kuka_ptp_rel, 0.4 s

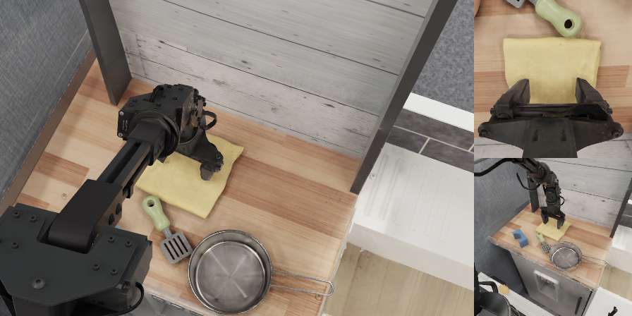R joints 8 29 13 2 50 11, 344 65 28, 1 0 -100, 3 100 0, 51. Camera 81 -119 766, 36 16 -92, 39 -92 0

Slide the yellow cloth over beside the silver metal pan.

PTP_REL {A1 0.13, A2 1.32, A3 0.45, A4 -0.06, A5 -1.71, A6 0.13}
